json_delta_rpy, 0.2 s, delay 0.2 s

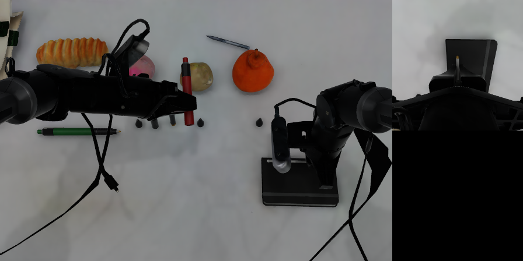R 318 -192 47, 1 -2 -100, -100 4 -1, 3. L 371 42 179, 20 -81 -56, 19 59 -78, 14. Camera -1 6 841, 44 2 -90, 0 -100 -3

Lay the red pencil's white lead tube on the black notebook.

{"right": {"position": {"x": -0.1, "y": 0.4, "z": -4.5}, "grip": 0.00}, "left": {"grip": 0.00}}
